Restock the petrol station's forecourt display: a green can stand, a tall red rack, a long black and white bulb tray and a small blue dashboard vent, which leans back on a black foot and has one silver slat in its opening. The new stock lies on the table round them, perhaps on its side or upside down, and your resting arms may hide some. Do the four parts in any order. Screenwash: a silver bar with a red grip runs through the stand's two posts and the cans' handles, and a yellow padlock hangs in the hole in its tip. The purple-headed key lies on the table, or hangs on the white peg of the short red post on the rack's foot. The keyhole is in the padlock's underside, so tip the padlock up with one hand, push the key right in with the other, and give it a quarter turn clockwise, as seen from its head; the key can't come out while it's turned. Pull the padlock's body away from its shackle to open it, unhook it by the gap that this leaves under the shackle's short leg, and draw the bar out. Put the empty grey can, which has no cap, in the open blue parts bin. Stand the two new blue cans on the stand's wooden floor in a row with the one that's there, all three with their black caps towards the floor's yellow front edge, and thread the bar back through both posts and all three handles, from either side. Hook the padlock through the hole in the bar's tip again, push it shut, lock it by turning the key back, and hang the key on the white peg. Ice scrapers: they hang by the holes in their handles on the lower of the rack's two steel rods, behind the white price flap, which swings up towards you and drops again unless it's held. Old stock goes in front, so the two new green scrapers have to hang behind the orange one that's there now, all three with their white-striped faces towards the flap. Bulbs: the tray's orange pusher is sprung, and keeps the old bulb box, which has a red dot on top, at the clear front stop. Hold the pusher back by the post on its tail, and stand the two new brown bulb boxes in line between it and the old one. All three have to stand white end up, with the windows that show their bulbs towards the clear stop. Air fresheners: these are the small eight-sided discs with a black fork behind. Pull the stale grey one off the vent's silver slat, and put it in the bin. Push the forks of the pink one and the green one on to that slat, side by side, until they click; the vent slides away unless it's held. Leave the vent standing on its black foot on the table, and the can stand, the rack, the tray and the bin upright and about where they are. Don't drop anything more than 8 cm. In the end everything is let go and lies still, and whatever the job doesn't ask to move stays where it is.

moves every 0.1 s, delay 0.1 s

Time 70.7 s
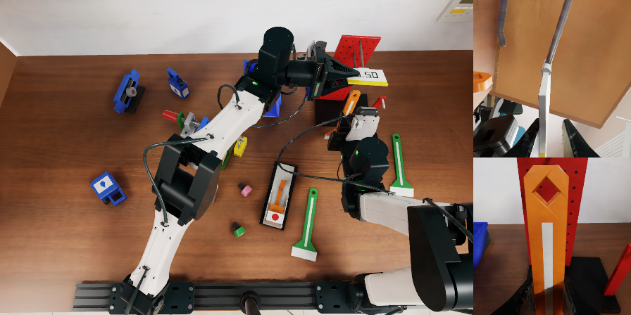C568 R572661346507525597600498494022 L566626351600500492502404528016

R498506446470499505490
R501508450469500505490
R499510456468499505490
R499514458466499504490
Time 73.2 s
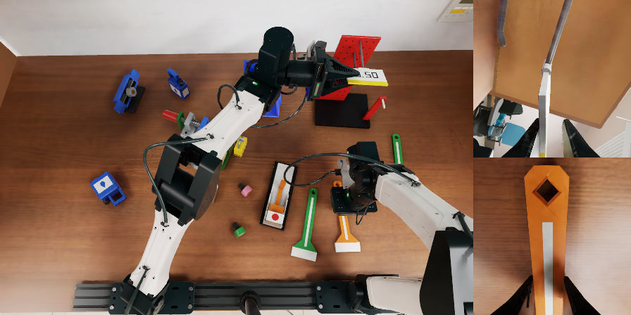C568 R573695293500600498600500502022 L566626351600500492502404528016

hold
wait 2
R500499501501500500538
R500499501501500500538
R500499501501500500522
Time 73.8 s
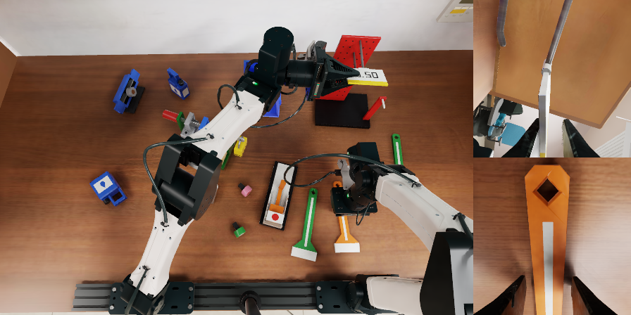C568 R573695293500600498600500502047 L566626351600500492502404528016

hold
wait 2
R500479504502500500500
R500459508504500500500
R483452508505505500500
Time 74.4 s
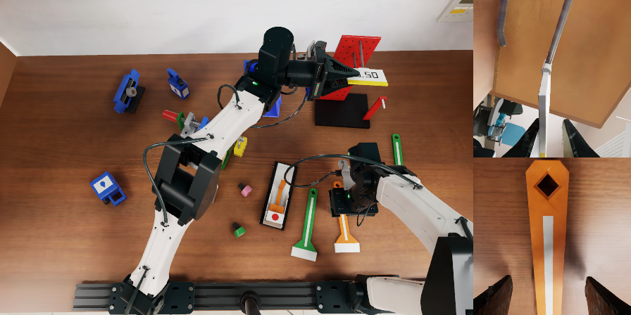C568 R573692291500600497600500502058 L566626351600500492502404528016

R467456512508509501500
R446480496504517501500
R435498487502525502500
R450506487499526501500
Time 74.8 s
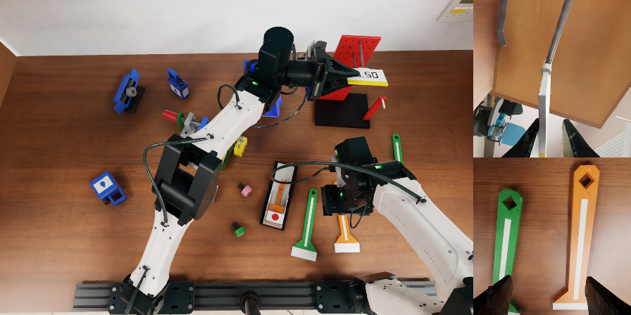C568 R561682291500600502600500499058 L566626351600500492502404528016

R472509489497524500500
R490508494497518498500
R496507496497511498500
R498506497497506498500
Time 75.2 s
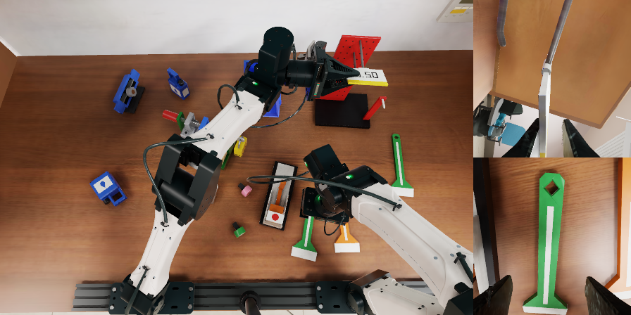C568 R552683288498600502598502481058 L566626351600500492502404528016

R498505497498504498500
R498505497498502498500
R498505497498501498500
R500504498
